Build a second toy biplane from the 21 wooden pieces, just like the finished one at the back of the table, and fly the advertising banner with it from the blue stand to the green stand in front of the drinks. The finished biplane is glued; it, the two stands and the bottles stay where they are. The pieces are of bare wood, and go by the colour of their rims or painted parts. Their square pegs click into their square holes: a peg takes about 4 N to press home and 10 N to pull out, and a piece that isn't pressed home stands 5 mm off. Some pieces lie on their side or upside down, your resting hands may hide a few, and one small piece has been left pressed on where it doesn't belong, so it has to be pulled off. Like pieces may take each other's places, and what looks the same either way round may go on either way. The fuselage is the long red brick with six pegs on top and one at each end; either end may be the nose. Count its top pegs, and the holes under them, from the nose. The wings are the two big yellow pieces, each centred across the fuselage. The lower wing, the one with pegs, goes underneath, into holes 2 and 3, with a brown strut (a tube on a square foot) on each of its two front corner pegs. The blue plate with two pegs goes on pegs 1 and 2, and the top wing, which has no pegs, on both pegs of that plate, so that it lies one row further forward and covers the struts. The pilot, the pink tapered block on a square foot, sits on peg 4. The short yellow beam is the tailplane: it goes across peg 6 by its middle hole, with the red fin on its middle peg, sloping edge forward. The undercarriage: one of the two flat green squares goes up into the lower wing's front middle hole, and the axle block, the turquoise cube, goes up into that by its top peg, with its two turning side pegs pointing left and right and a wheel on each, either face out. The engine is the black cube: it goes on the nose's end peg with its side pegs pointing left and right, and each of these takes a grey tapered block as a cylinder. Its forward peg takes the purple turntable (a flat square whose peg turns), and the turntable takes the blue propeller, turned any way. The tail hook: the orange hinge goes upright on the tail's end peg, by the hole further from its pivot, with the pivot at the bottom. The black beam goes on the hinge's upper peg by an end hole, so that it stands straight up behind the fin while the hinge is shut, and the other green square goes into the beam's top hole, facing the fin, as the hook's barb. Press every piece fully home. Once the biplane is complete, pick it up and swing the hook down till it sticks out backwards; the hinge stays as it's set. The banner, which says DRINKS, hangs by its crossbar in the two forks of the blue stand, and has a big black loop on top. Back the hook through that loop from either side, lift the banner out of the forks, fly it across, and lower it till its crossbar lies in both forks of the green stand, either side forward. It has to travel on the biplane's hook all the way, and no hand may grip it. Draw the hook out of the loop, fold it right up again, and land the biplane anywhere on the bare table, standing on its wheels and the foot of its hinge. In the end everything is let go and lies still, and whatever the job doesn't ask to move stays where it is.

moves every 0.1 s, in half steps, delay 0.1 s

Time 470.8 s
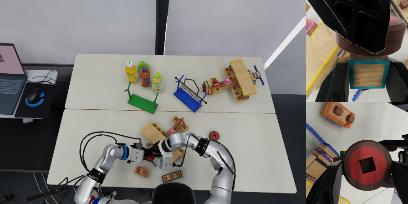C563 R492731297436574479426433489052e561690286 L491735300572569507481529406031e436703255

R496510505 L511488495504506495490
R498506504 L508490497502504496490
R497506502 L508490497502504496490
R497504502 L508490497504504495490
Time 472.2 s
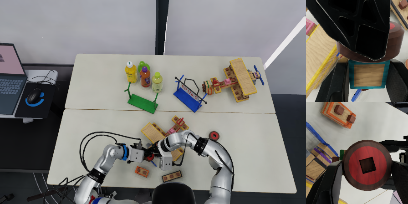C563 R492732297437574478426434486052e560691286 L491736300572569506481529406031e436703255

R503498501
R506498501
R504498500
R504496500
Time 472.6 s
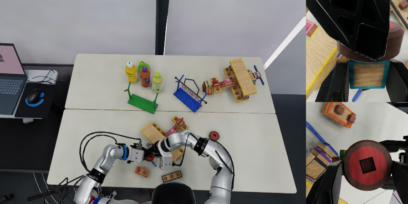C563 R492732297437575478426434486052e560690286 L491735300573568506480530407031e436703255

R504496500
R506494499
R506494499
R506494499
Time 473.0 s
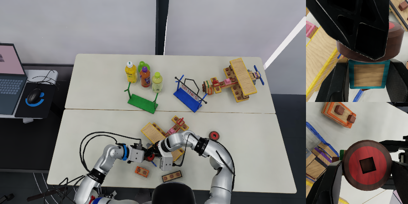C563 R492731297437575479426434486052e561690286 L492735300573568506480530407031e436703255

R506494499 L497502502
R508494497 L497502502
R508492497 L497502502
R508492497 L494504501
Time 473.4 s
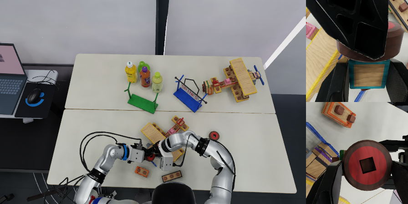C563 R492731297437575479426434487052e561690286 L492735300574567506480531407031e436703255

R508492497 L494504501
R507492496 L494504501
R507492496 L494506501
R505492497 L494506501
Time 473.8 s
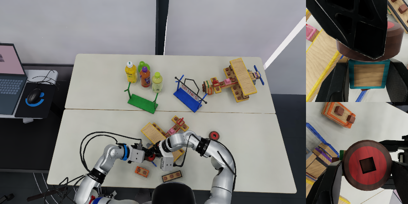C563 R493730296437574479426434487052e562690286 L492734299574567506479531407031e436703255

R504494500 L494506501
R500500500 L500500500500500500490
hold
hold
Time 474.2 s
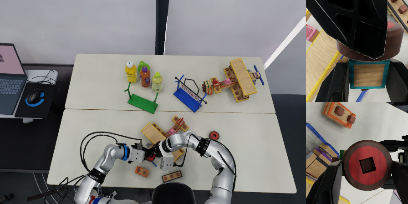C563 R493730296437574479426434487052e562690286 L493734299574567506479531407031e436703255

hold
hold
hold
hold
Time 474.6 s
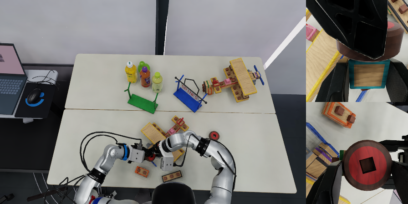C563 R493730296437575479426434487052e562690286 L492734299574567506479531407031e436703255

R502500499500500500519
R502500499500500500519
R501500502500502500514
L502500496
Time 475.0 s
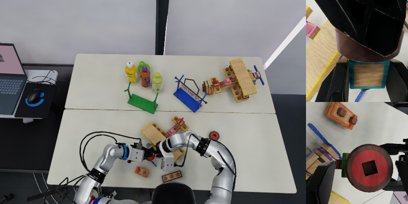C563 R494731296438575478426434486069e562690286 L492735300574567507480531407031e436703255

L502500496
L502500496
hold
R509490511
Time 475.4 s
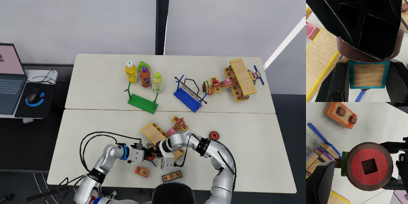C563 R493731296437575479426434487069e562690286 L492735300574567506480531407031e436703255

R521480522
R544478534501508494500
R560480540503516489500
R545488527504514491500
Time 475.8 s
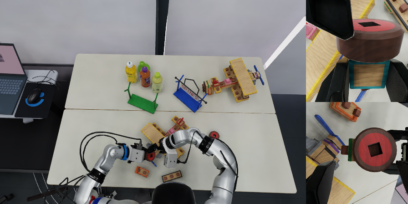C563 R499728301438577482424436489069e564688285 L492735300574567506480531407031e436703255

R546494521504514488500
R557500524507520484500
R557502524507520484500
R558508521506520482500
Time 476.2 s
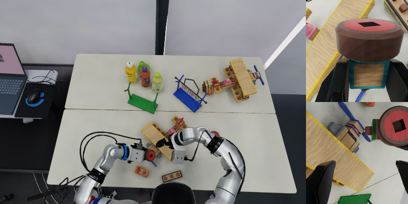C563 R509728306443582492418443495069e570685283 L492735300574567506480531407031e436703255

R565514521506522480500
R564514519506520482500
R564518519507520481500
R569522521508522479500
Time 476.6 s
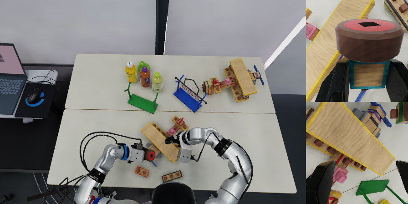C563 R520729310451587502413451504069e575683279 L492735300574567506480531407031e436703255

R566520520506522480500
R566522520506522480500
R574524520508524479500
R568522519507522481500
